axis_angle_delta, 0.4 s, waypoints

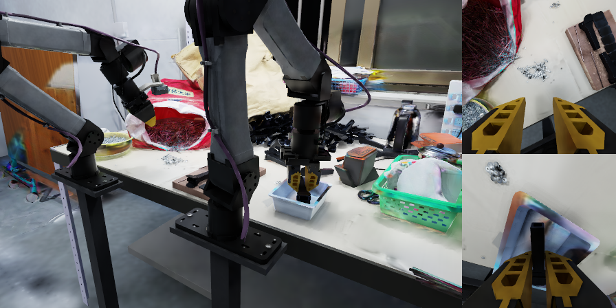R 218 -289 44, 2 0 -100, 47 -89 1, 13. L 193 182 141, 44 -23 -87, -44 -90 1, 35. Camera -377 -501 337, 78 53 -33, 57 -82 0

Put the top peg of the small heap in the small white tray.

right position: -0.4 0.0 -1.2; rotation: 0.12 0.64 0.76 2.4; gripper: 0.0
left rotation: -0.47 0.85 -0.24 0.1; gripper: 3.6
